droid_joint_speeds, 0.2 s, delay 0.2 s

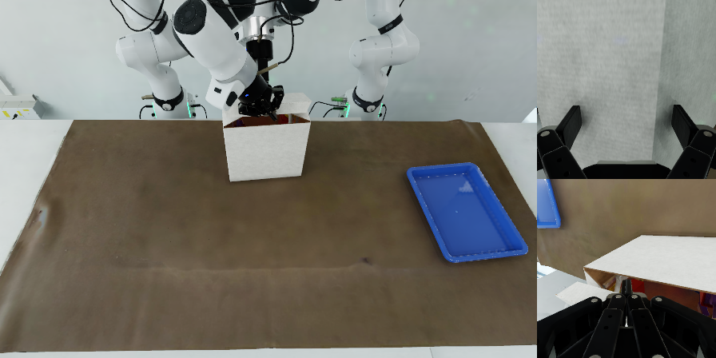R joints 18 -3 12 -107 32 107 20, 421 -7 291, -18 47 -86, 1 -88 -48, 0. L joints 6 -44 -68 -130 1 135 24, 326 -33 256, 71 6 -70, -70 -7 -71, 87. Camera 1041 -46 876, -58 3 -82, 2 100 2

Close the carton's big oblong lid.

[-0.01, -0.01, 0.01, -0.01, 0.00, 0.01, 0.01, 1.00, 0.00, 0.00, 0.01, 0.01, 0.00, -0.01, 0.00, 0.00]
